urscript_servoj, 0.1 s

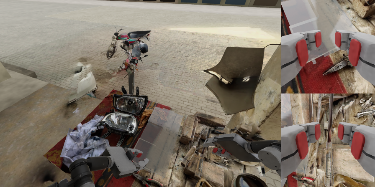R joints -92 74 -105 112 15 -75 -124, 495 -425 132, 48 17 -86, -51 -75 -42, 51. L joints -92 -98 148 -79 5 42 -6, 449 -20 99, 40 -58 -71, -82 -57 1, 40. Torso joints 265. Base. Camera 75 -2 903, 77 -1 -63, -1 -100 0
servoj([-1.5973, 1.2884, -1.8317, 1.9468, 0.2693, -1.3060, -2.1567]) # right
rq_move(133) # right
servoj([-1.6081, -1.7063, 2.5792, -1.3755, 0.0833, 0.7359, -0.1069]) # left
rq_move(160) # left
set_torso([0.265])
set_base([0.000, 0.000, 0.0000])

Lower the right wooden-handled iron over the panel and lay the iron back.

servoj([-1.5467, 1.2595, -1.8317, 2.0546, 0.3026, -1.4403, -2.1119]) # right
rq_move(38) # right
servoj([-1.6299, -1.6914, 2.6128, -1.5344, 0.0753, 0.8948, -0.1381]) # left
rq_move(64) # left
